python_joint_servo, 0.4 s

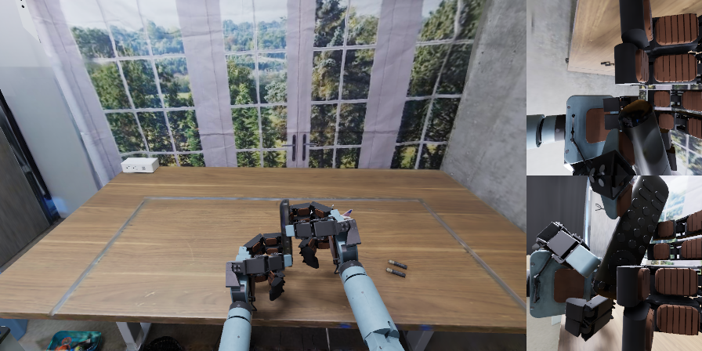R joints 122 -102 26 88 -57 -71 -36, 464 -50 186, 4 100 -7, -91 7 40, 40, tips -73 -72 109, -82 -128 117, -55 -130 112, -14 -82 62, 5 -92 53. L joints -107 -110 -32 87 70 -62 24, 439 -51 131, 3 -98 18, 91 -5 -41, 38, tips -70 79 103, -80 134 114, -53 135 111, -12 82 61, 8 92 53. Torso joints 82. Base. Camera 50 0 526, 88 1 -47, 1 -100 0
right.servo_j([2.124, -1.789, 0.455, 1.540, -0.990, -1.239, -0.627])
right.gripper.move(0.040)
right.move_thumb(-0.073, -0.072, 0.109)
right.move_index(-0.082, -0.128, 0.117)
right.move_middle(-0.055, -0.130, 0.112)
right.move_ring(-0.014, -0.082, 0.062)
right.move_little(0.005, -0.092, 0.053)
left.servo_j([-1.862, -1.919, -0.566, 1.524, 1.215, -1.082, 0.414])
left.gripper.move(0.038)
left.move_thumb(-0.070, 0.079, 0.103)
left.move_index(-0.080, 0.134, 0.114)
left.move_middle(-0.053, 0.135, 0.111)
left.move_ring(-0.012, 0.082, 0.061)
left.move_little(0.008, 0.092, 0.053)
torso.move(0.082)
base.move(0.000, 0.000, 0.000)

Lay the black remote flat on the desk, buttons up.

right.servo_j([2.124, -1.789, 0.455, 1.540, -0.990, -1.238, -0.628])
right.gripper.move(0.007)
left.servo_j([-1.855, -1.855, -0.569, 1.605, 1.179, -1.077, 0.436])
left.gripper.move(0.073)
left.move_thumb(-0.075, 0.069, 0.111)
left.move_index(-0.086, 0.147, 0.115)
left.move_middle(-0.063, 0.160, 0.113)
